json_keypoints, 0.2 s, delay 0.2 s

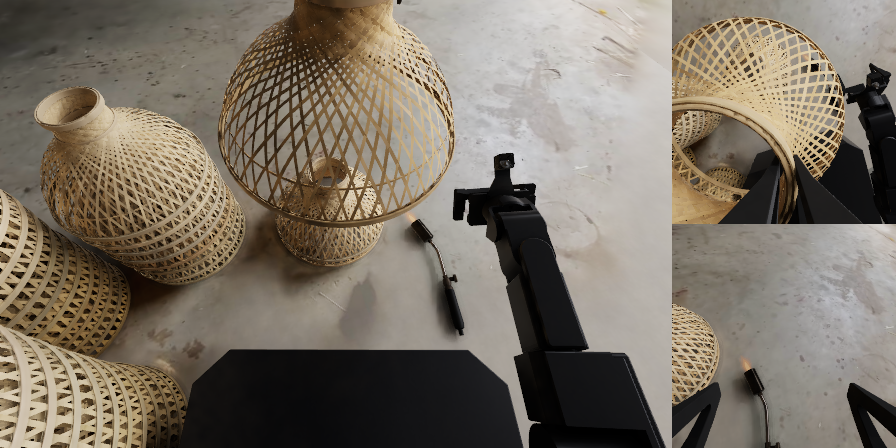R 600 -287 369, 83 -11 -54, -2 -99 17, 99. L 572 -32 750, 25 -9 -96, -32 -95 0, 10. Base. Camera 220 26 888, 50 0 -87, 0 -100 0
{"right": {"points": [499.9, -273.8, 433.7, 601.5, -228.2, 359.1, 598.8, -345.9, 379.0]}, "left": {"points": [542.0, -21.6, 865.2, 567.1, -46.2, 749.5, 576.9, -17.6, 749.5]}, "base": [0.0, 0.0, 0.000]}

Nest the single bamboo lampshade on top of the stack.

{"right": {"points": [499.9, -273.8, 433.7, 601.4, -228.6, 359.1, 598.8, -345.5, 378.9]}, "left": {"points": [561.1, 18.8, 857.8, 585.7, -1.6, 741.6, 592.4, 20.3, 741.4]}, "base": [0.0, -0.1, -0.002]}
